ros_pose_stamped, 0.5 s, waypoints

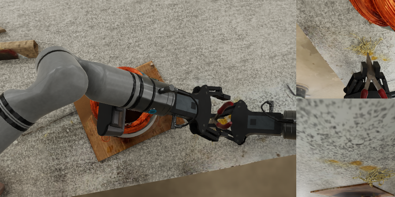R 322 -134 59, 19 89 -41, -98 21 0, 14. L 322 -136 130, -15 -79 -59, 98 -20 1, 65. Camera 215 13 777, 23 -2 -97, -8 -100 0
right_pose: {position: {x: 0.3224, y: -0.1338, z: 0.0595}, orientation: {x: -0.526, y: 0.653, z: 0.343, w: 0.424}}
right_gripper: {position: 0.0142}
left_pose: {position: {x: 0.3220, y: -0.1360, z: 0.1302}, orientation: {x: 0.691, y: 0.563, z: -0.347, w: 0.292}}
left_gripper: {position: 0.0653}

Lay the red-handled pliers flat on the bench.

right_pose: {position: {x: 0.3226, y: -0.1341, z: 0.0604}, orientation: {x: -0.526, y: 0.652, z: 0.344, w: 0.424}}
right_gripper: {position: 0.0000}
left_pose: {position: {x: 0.3210, y: -0.1480, z: 0.1502}, orientation: {x: 0.695, y: 0.564, z: -0.347, w: 0.279}}
left_gripper: {position: 0.0656}
